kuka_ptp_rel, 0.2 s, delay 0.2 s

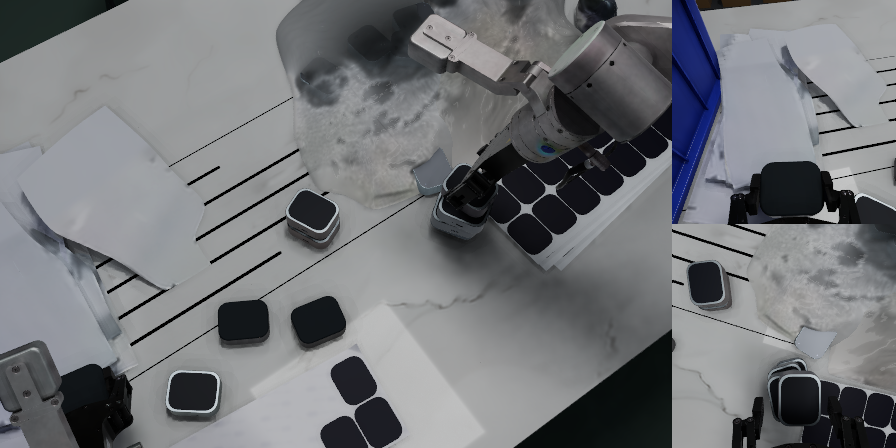R joints 84 66 -96 -104 110 55 -26, 450 -273 125, 32 13 -94, 40 -92 1, 61. L joints 3 40 23 -125 -62 40 47, 442 197 94, 80 -5 -60, -7 -100 0, 58. Camera 155 65 864, 38 -21 -90, -49 -87 0

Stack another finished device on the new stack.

R: PTP_REL {A1 1.63, A2 0.33, A3 -2.10, A4 -0.13, A5 -0.31, A6 -0.68, A7 0.80}
R: GRIP(61.9)
L: GRIP(16.4)
